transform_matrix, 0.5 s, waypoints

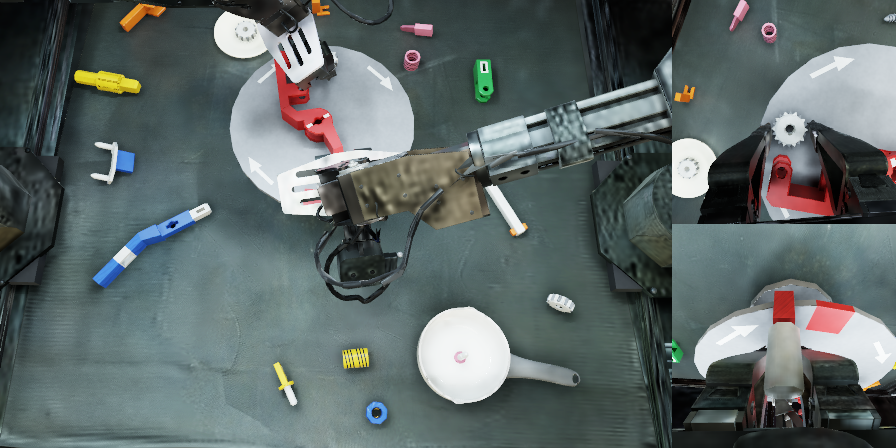R 31 -22 126, 47 8 -88, -16 99 0, 12. L 190 4 126, 20 -45 -87, -92 -39 0, 34. Camera -263 -23 776, 33 1 -95, 2 -100 0
right matrix: -0.870 -0.162 0.465 0.031 -0.141 0.987 0.080 -0.022 -0.472 0.004 -0.882 0.126; gripper: 0.012
left matrix: 0.341 -0.919 0.197 0.190 -0.799 -0.394 -0.454 0.004 0.495 -0.003 -0.869 0.126; gripper: 0.034

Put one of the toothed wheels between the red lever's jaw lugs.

right matrix: -0.871 -0.162 0.465 0.031 -0.142 0.987 0.078 -0.022 -0.471 0.002 -0.882 0.126; gripper: 0.000
left matrix: 0.340 -0.919 0.200 0.189 -0.795 -0.394 -0.461 0.005 0.503 -0.002 -0.865 0.130; gripper: 0.000
